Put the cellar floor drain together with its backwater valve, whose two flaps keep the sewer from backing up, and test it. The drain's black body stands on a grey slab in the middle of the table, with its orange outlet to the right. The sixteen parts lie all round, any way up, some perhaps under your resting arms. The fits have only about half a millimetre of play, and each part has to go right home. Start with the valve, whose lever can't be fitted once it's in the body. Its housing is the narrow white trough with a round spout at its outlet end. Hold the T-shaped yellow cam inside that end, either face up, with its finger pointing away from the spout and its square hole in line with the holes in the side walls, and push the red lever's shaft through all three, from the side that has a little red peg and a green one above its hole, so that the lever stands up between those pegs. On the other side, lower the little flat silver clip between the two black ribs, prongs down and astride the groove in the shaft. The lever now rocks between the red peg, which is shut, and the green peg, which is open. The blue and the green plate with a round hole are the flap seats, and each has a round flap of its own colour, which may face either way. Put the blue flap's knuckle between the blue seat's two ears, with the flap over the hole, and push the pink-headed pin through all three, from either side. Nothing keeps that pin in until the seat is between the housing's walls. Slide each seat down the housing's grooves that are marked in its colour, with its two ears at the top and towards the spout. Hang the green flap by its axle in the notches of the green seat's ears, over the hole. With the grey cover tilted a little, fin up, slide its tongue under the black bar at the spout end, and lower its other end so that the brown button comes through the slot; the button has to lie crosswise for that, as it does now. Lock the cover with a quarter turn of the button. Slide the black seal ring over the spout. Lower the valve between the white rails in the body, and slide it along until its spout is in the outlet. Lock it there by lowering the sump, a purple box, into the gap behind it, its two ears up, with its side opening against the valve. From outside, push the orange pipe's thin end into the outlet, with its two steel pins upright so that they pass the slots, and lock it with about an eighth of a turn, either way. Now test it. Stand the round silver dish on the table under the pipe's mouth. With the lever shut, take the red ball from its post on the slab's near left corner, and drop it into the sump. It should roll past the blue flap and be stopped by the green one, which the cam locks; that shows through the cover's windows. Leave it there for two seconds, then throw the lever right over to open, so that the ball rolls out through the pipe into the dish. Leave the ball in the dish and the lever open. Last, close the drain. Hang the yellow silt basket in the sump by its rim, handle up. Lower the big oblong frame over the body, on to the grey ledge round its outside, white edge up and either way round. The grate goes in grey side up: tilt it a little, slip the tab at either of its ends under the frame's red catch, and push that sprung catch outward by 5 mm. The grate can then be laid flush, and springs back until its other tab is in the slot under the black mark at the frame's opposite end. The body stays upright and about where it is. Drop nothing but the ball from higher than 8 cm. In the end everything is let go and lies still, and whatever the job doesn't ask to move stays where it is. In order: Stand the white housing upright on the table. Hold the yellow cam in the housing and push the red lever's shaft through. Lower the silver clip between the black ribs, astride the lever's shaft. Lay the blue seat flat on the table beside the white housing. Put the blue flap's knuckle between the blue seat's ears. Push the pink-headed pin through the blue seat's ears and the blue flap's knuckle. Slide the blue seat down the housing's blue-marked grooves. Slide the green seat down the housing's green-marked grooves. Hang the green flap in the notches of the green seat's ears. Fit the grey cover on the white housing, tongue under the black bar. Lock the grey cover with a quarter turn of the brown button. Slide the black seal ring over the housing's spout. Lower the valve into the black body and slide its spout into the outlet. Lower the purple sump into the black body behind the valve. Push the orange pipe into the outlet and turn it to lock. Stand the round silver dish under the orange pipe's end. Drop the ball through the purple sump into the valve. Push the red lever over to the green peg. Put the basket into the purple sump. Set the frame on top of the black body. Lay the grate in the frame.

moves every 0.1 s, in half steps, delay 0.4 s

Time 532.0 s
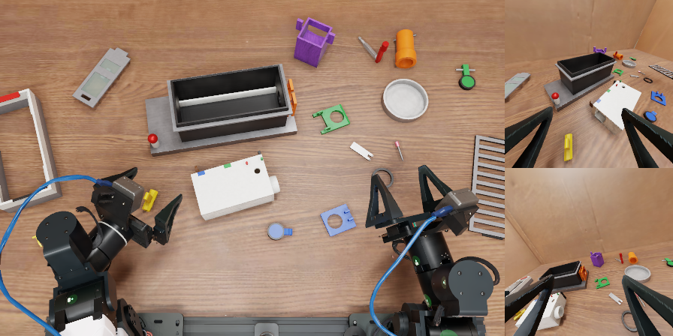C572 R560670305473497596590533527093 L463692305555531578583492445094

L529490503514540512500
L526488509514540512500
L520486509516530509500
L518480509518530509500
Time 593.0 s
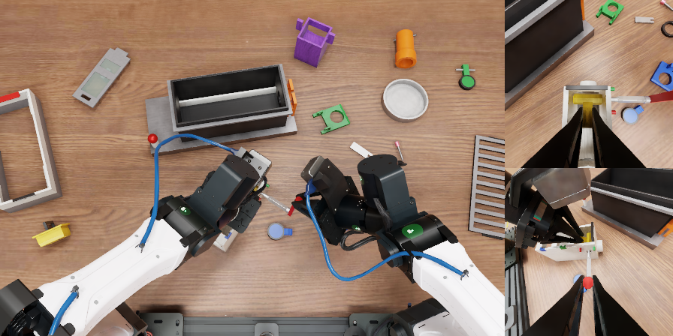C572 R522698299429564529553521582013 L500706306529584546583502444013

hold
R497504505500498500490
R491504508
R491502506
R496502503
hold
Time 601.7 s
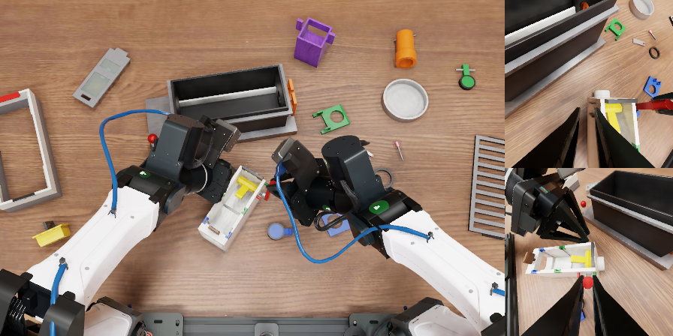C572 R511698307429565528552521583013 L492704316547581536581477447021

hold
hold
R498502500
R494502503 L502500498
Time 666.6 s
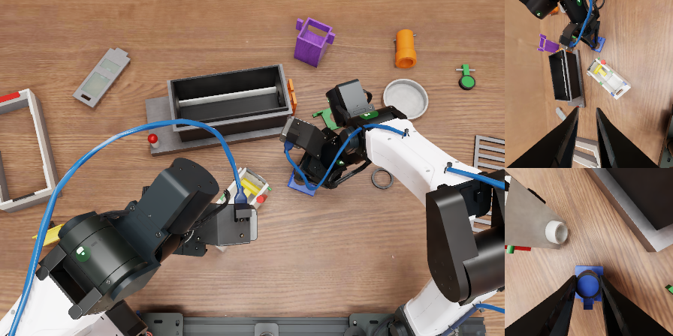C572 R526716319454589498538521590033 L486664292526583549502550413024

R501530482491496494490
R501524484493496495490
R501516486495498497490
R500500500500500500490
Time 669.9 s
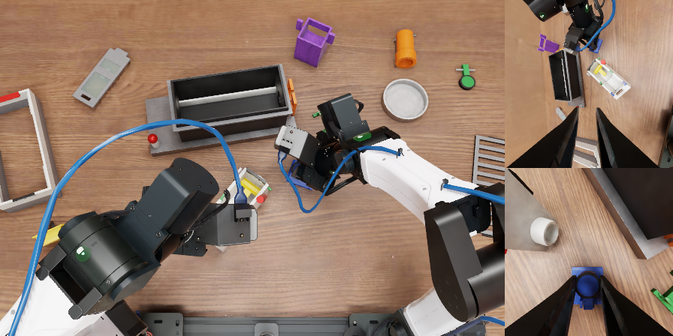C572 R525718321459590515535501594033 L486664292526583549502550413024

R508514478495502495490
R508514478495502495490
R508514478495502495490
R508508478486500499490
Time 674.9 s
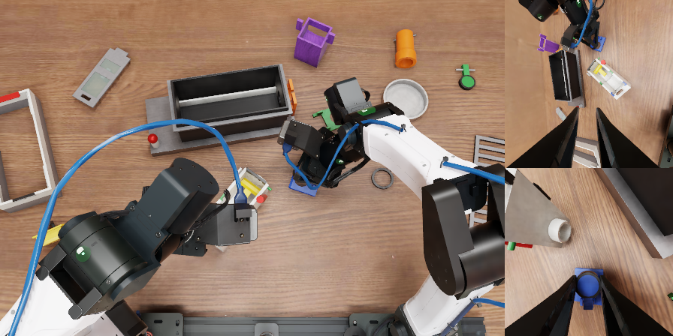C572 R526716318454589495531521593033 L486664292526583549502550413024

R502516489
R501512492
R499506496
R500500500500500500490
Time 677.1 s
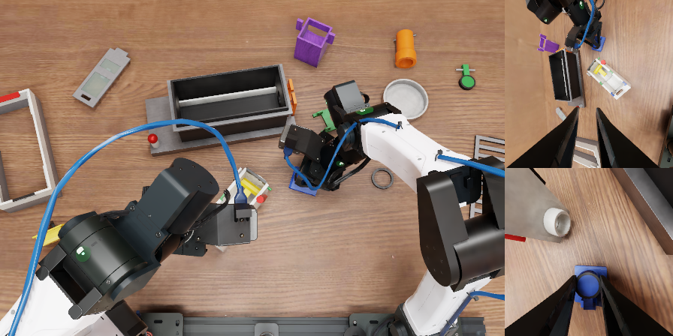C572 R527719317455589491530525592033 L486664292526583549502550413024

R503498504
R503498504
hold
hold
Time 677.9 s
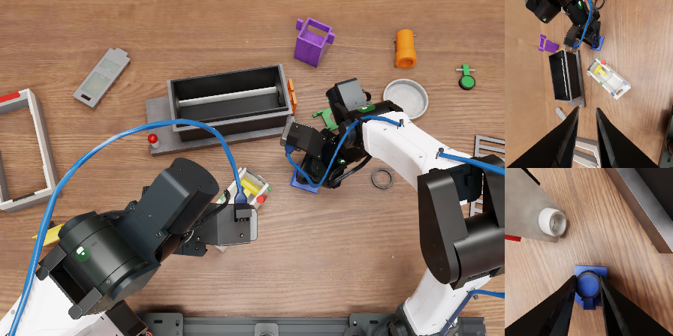C572 R528719318455589492531524592033 L486664292526583549502550413024

R497502496525500493490
R501504484524500489490
R498504478522500488490
R498502478522500488490
R496498480515500493490
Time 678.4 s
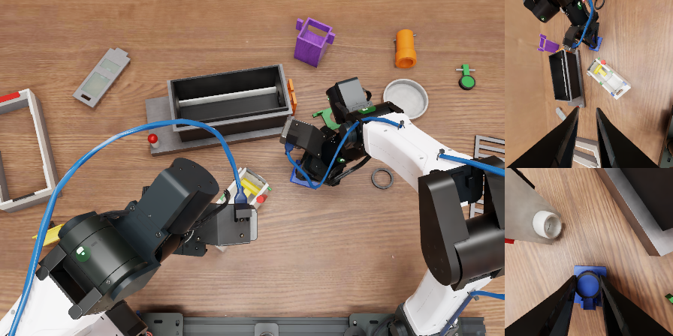C572 R528720321455590498531518593033 L486664292526583549502550413024

R496498480508500497490
R495496483
R494496481
R495496483
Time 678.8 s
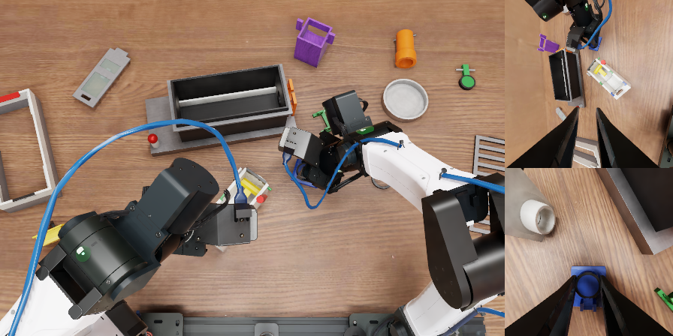C572 R528721321461591511531502595033 L486664292526583549502550413024

R495496483
R493496485
R492496491
R495496497
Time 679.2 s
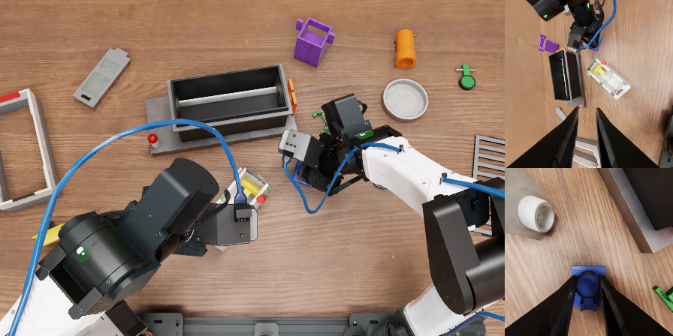C572 R529721321462592513531500595033 L486664292526583549502550413024

R496496499
R496496501
R496496501
R498496500
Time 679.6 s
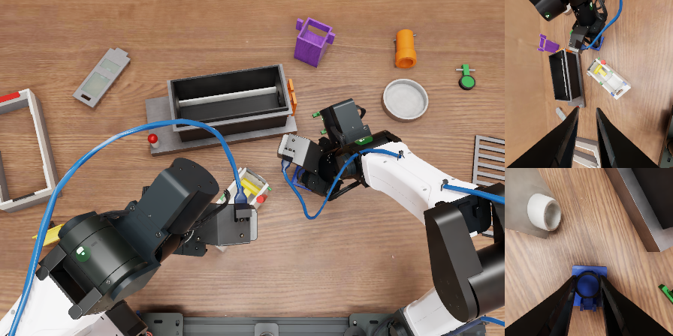C572 R528721318463592512531500595033 L486664292526583549502550413024

hold
hold
hold
hold
R498500500498500500514
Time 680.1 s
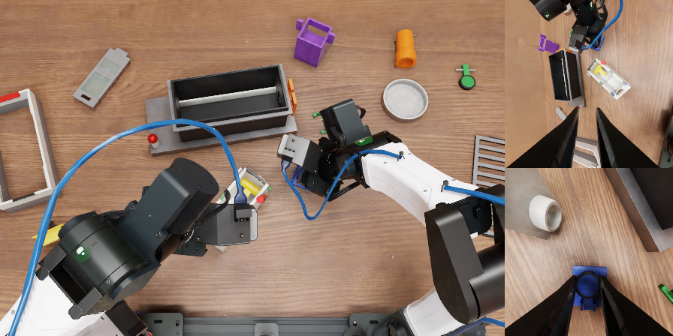C572 R528721318463592513531500595033 L486664292526583549502550413024

R498500500498500500506
hold
hold
hold
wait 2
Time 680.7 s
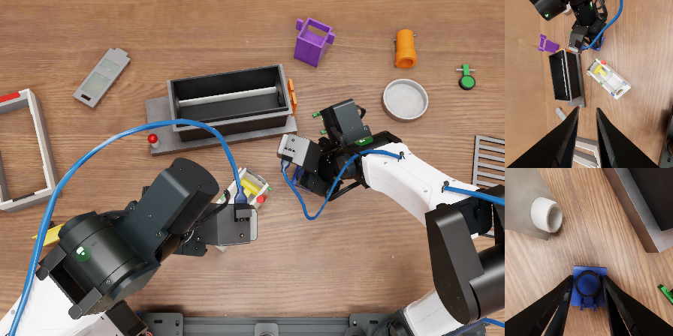C572 R528720318462592513531500595040 L486664292526583549502550413024

hold
R499500504
R499500504
R499500504
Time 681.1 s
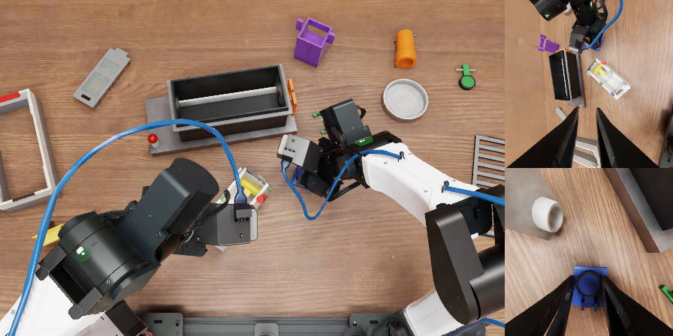C572 R528720318462592512531500595039 L486664292526583549502550413024

hold
hold
hold
hold
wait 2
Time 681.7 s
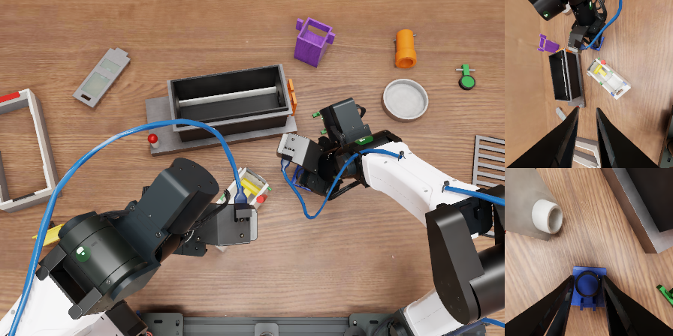C572 R528720319462592513531500595039 L486664292526583549502550413024

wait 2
R503492504502502502507 L523518506501506506476
R505486507504502501507 L547536512504510511476
R508482509506502501500 L549544513504510513494
R510472508506502501500 L547562512501506516500
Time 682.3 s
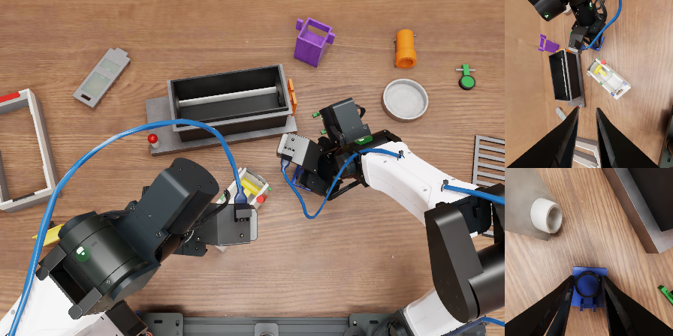C572 R528720319462592512531500595039 L486664292526583549502550413024

R512464510509502502500 L547564514503504514500
R515456514511502502500 L549560513502504512500
R515452518511502502500 L549564513501502514500
R513452516511502502500 L552564515502502512500
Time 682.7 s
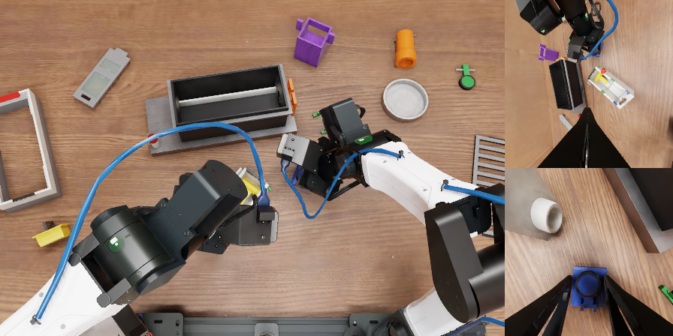C572 R528720318462592512531501595045 L494668293527583549495552415000

R513454514511502502500 L549564513502502512500
R521464512504510497500 L547568512502502512500
R527474515497518492500 L549568511502502512500
R534480518494526489500 L547568512502502512500
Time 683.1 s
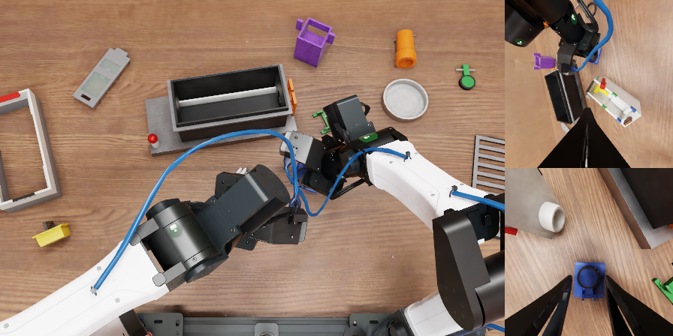C572 R529717318462592512532501595045 L503675296525583550489553416000

R545486524493530485500 L545570512502504512500
R556492526491534483500 L545570512504504511500
R560496528489534482500 L545568510504506511500
R569498530489534482500 L540572509507508515500
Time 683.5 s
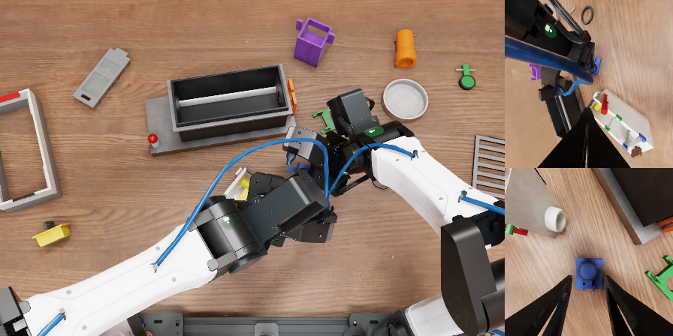C572 R531713318464593511536503593045 L516685299524583551484555418000

R576496535489536482500 L537574512509510515500
R576496535489534482500 L532572510509512517500
R582494538489534482500 L513552506505508515500
R589494541488534480500 L500530500502506512500
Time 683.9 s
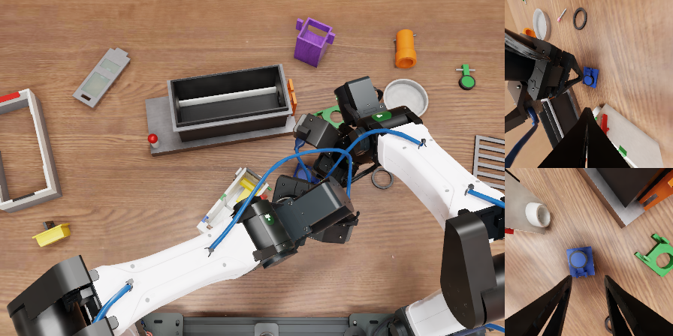C572 R537711321472596508549507587045 L525696301522583551479556419000

R582494538490532481500 L498508502503502506500
R584494537490532479500
R588492535488532480500 L498504500
R579494532490528481500 L500504500
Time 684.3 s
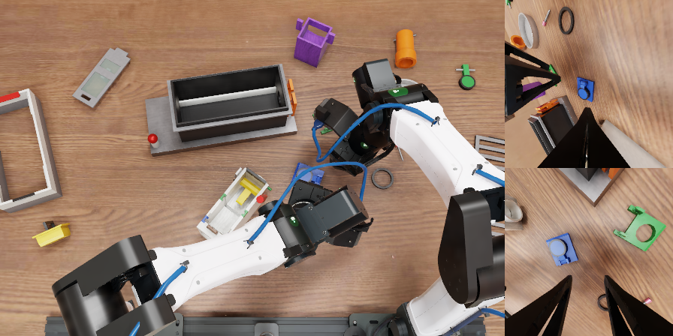C572 R546710325480598503562510578045 L530706303520583553473556422000

R577496533490530481500 L500504500
R570496528490528481500 L500504500
R568496528490528481500 L500504500
R554498517493520485500
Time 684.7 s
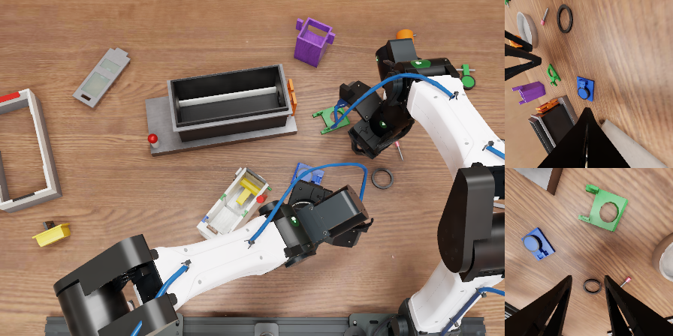C572 R557708331488599498575510565045 L530706303519582553471557423000

R548498516493520485500
R545498512493520485500
R545500514493520485500
R545502510494518487500
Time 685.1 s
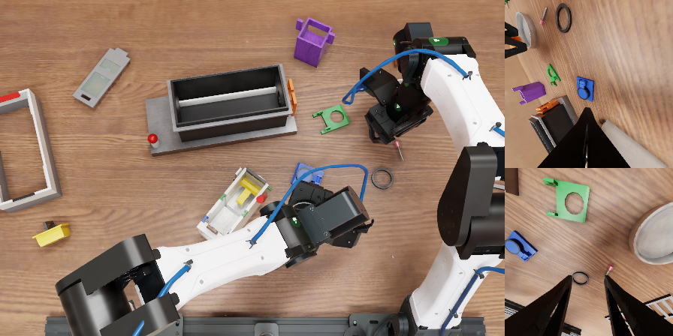C572 R567707336495600492585509552045 L530707303518582554471557423000

R540502509494516487500
R536502506496512489500
R534500506494518487500
R535500504489524484500
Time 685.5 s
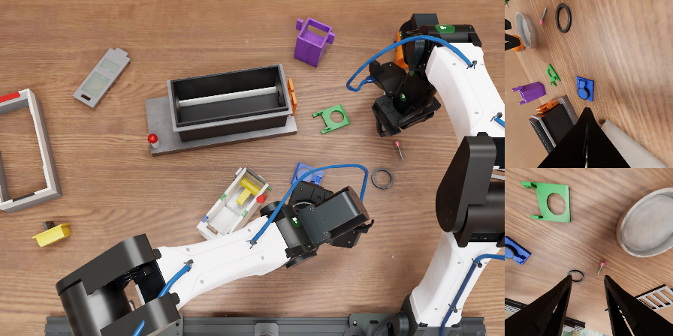C572 R571706338498599489589507544045 L530707303518582554470557423000

R538502507489528482500
R533504504493522485500
R529504503498514488500
R524502500499508492500
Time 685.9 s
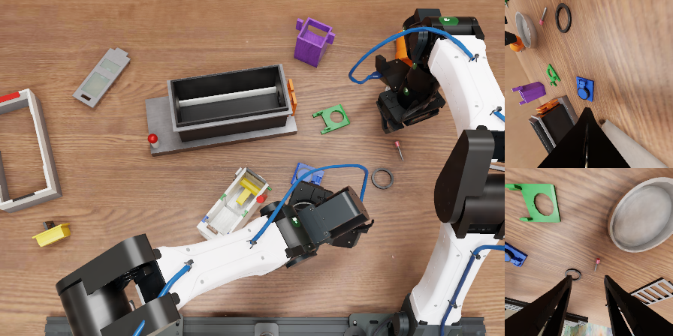C572 R573706339500599485592506538045 L530707303518582554470557423000

R522502500499506492500
R522502498499504494500
R522504498499502494500
R518502497
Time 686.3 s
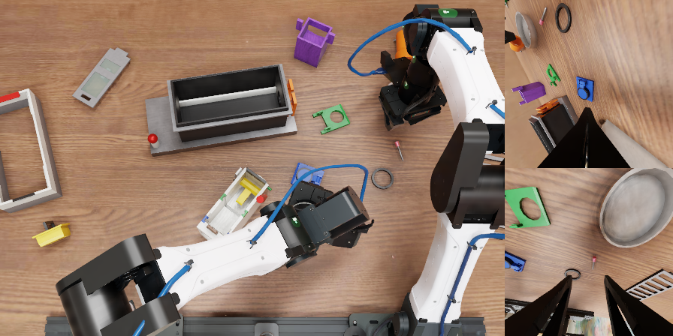C572 R575706340503598481596503529045 L530707303518582554470557423000

R512502498
R504504497
R502504498
R500504498
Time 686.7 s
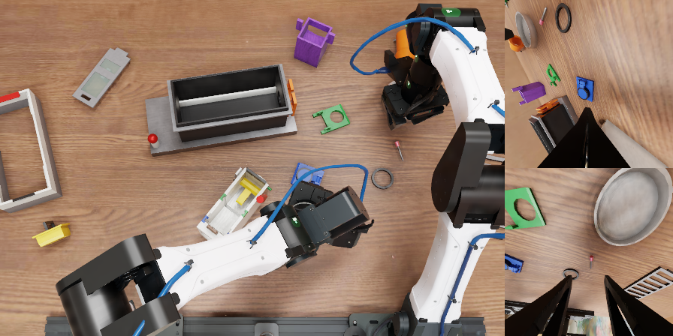C572 R577706340504598481596501527045 L530707303518582554470557423000

R500504498
R500502498
R499504496
hold
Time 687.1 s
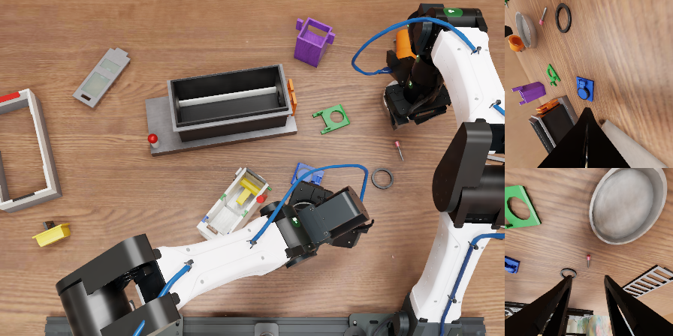C572 R578706340505598481596500527045 L530707303518582554470557423000

R499502496
R499502496
hold
R501520496500502500496
R501536492
R502544491500506500500
R503542493500506500500
R501524496
R501524496500506500500
R500524498502506500500
R500522498502506500500
